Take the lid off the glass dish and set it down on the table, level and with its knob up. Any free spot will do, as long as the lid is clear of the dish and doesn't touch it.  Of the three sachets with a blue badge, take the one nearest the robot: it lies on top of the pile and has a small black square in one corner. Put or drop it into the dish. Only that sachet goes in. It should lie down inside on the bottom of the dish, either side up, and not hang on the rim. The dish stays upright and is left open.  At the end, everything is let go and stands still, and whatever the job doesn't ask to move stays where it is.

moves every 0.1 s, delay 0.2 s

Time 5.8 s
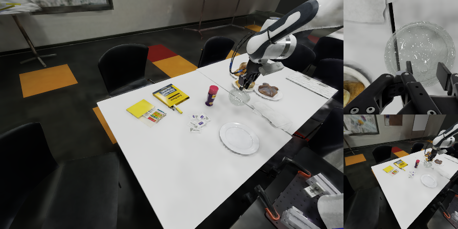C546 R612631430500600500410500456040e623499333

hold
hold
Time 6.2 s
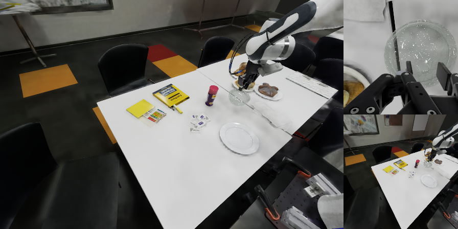C546 R611632430500600500410500455040e623499333

R500500499499500500460
R500500499499500500460
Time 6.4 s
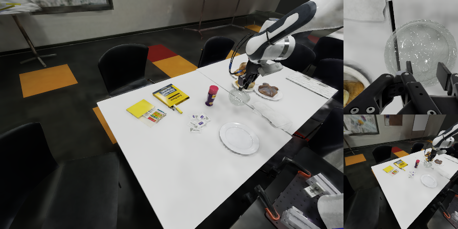C546 R611631430500600500411500455040e623499333

R500500499499500500463
R500500499499500500473
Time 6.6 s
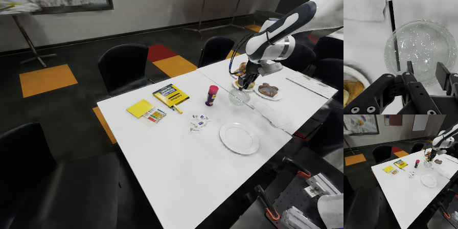C546 R611631430500600500411500455032e623499333

R500500499499500500483
R501500499499500500487
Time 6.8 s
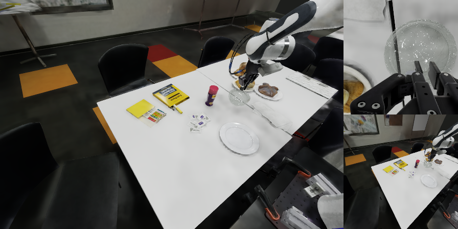C546 R611631430500600500411500455015e623499333

R500500499499500500487
R500500499499500500487
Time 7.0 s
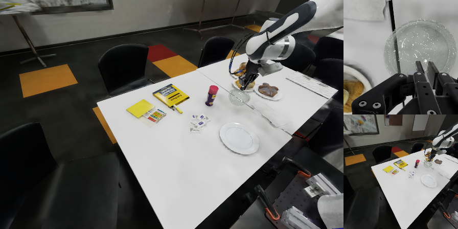C546 R611631430500600500411500455013e623499333

hold
hold
hold
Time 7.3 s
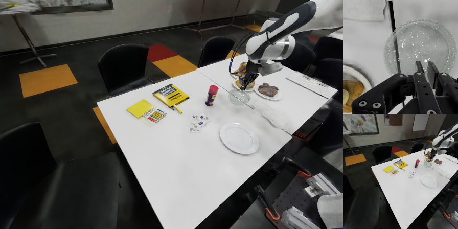C546 R611631430500600500411500455013e623499333

hold
hold
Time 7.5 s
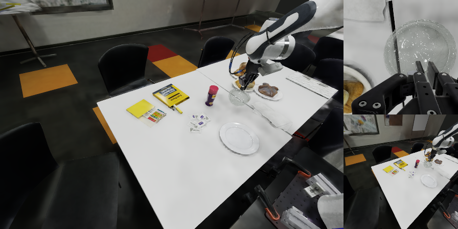C546 R611631430500600500411500455013e623499333

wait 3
R500493499
R500486499
R498474498
R496462496
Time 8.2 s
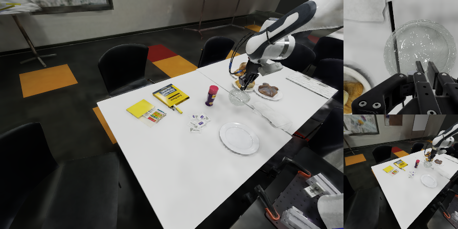C546 R611631430500600499411500455013e623499333

R481462480
R467466464
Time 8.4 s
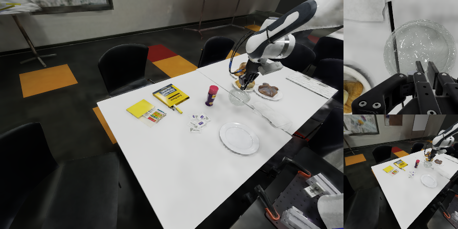C546 R611630430500600499411499455013e623499333

R453478447
R446487436
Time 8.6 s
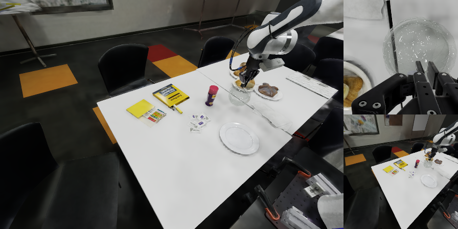C546 R609625430499600499411498455013e623497331

R446495432502501498490
R448499435503502498490
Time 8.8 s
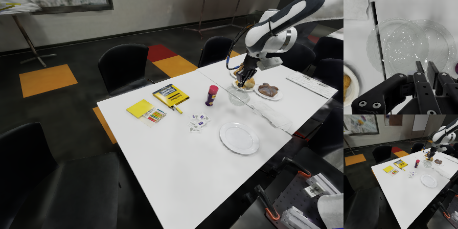C546 R601623424498600498411497454013e622494327

R465519450504502498490
R479537465505502498490
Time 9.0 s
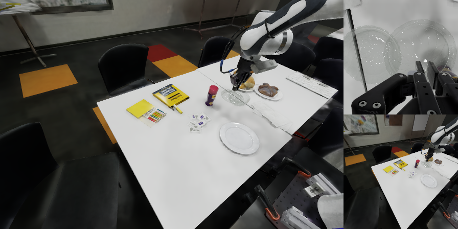C546 R591624414498600496411497454013e619491323

R495545481505502498490
R504547493504502498490
